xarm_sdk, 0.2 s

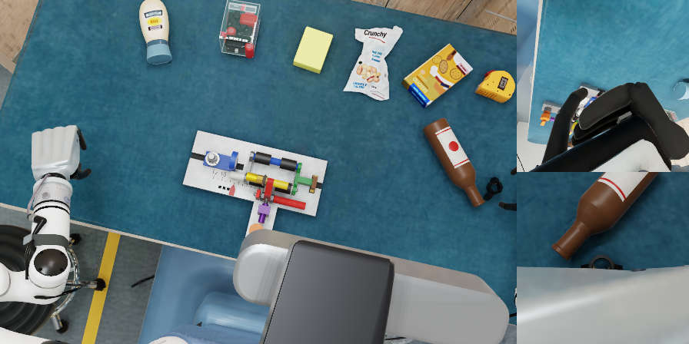R 477 -516 56, 13 49 -86, 97 -24 1, 69, tips -32 61 139, -36 143 137, -30 80 72, -46 83 67, -64 89 60. L 335 389 168, 19 -38 -90, 90 44 0, 40, tips 35 73 136, 39 129 134, 32 81 71, 49 85 65, 65 90 57. Camera 194 1 1125, 19 4 -98, 20 -98 0
right.set_servo_cartesian([477.1, -515.7, 55.7, 179.5, -30.4, 76.2])
right.set_gripper_position(614)
right.move_thumb(-32.1, 60.8, 139.3)
right.move_index(-35.5, 143.1, 137.3)
right.move_middle(-29.5, 80.0, 72.2)
right.move_ring(-46.4, 83.4, 66.5)
right.move_little(-63.7, 88.9, 60.0)
left.set_servo_cartesian([334.9, 389.3, 168.0, 179.9, 25.2, 116.0])
left.set_gripper_position(353)
left.move_thumb(34.7, 73.3, 135.7)
left.move_index(39.3, 128.7, 134.0)
left.move_middle(32.0, 80.5, 71.3)
left.move_ring(49.2, 85.4, 65.3)
left.move_little(65.4, 90.0, 57.3)

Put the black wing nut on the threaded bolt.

right.set_servo_cartesian([477.6, -514.6, 53.6, 179.3, -30.2, 76.5])
right.set_gripper_position(664)
right.move_thumb(-32.1, 61.3, 139.2)
right.move_index(-35.6, 142.6, 137.3)
left.set_servo_cartesian([335.0, 389.2, 168.0, 179.9, 25.2, 116.0])
left.set_gripper_position(408)
left.move_thumb(34.7, 73.4, 135.6)
left.move_index(39.3, 128.5, 133.9)
left.move_ring(49.1, 85.4, 65.2)
